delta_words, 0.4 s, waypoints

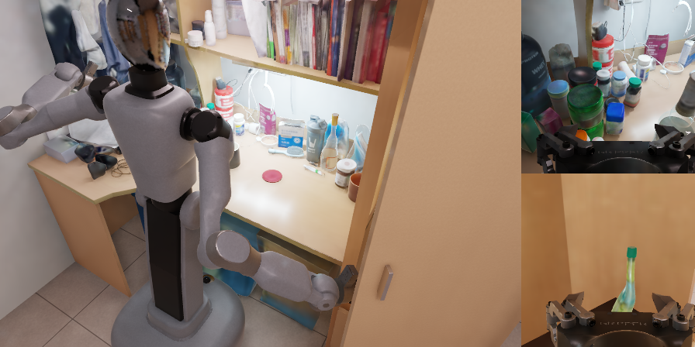R 457 1050 750, 94 24 25, 26 -1 -97, 90. L -574 804 1567, 64 59 49, 61 -1 -79, 102. Camera 1103, 0 62 79, 100 0 0

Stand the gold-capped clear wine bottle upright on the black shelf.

R left 106 up 30 away 2 ccw 5 open 1
